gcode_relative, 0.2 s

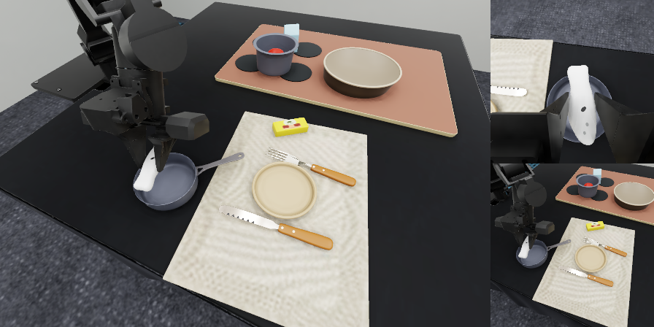R 389 -270 92, 12 -51 -85, -99 -15 -5, 28. Camera 621 -394 374, -25 53 -81, 92 40 -2

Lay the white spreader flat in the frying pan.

G91 G1 X-1.2 Y5.1 Z-14.5 A0.1 B0.0 C-0.2 S0.0
